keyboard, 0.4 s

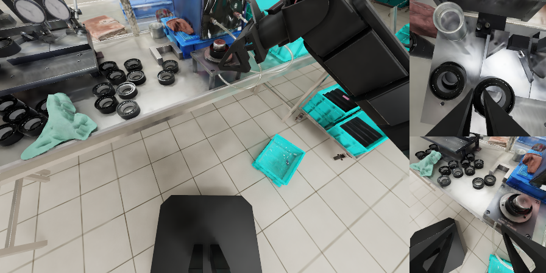R 66 192 348, -67 67 32, 43 0 90, 85. L -614 206 404, -26 91 33, 78 0 62, 18. Base. Camera 343, 1 87 49, 100 -2 0

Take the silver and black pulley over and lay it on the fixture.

L> d1 f5 w4 e1 x13
